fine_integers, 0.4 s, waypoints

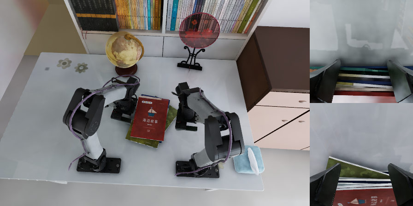R 227 -151 51, -3 -13 -99, -99 16 1, 87. L 263 108 15, 0 13 -99, 98 -19 -2, 87. Camera -145 -27 917, 48 1 -88, 4 -100 1
22705,-15077,5117,19657,-23043,1240,8700,26312,10849,1541,-23388,-19360,-1297,8654

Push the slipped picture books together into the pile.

21356,-15185,3844,19685,-23003,1304,8700,26677,10984,1438,-23108,-19830,-1331,8700
